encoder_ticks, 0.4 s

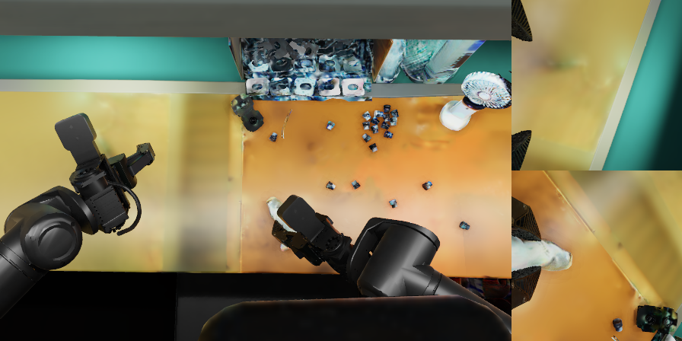R joints 1 -32 53 -112 -25 50 -14, 241 -19 40, 35 38 -86, 74 -67 1, 31. L joints 11 54 -26 -114 87 15 59, 357 329 114, 48 21 -85, 39 -92 0, 95. Camera 165 42 988, 19 0 -98, 1 -100 0
2057,1688,2655,775,1760,2613,1891,31,2173,2658,1757,748,3037,2219,2719,95

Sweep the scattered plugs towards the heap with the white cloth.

2082,1726,2708,764,1790,2620,1852,0,2173,2658,1757,748,3037,2219,2719,95
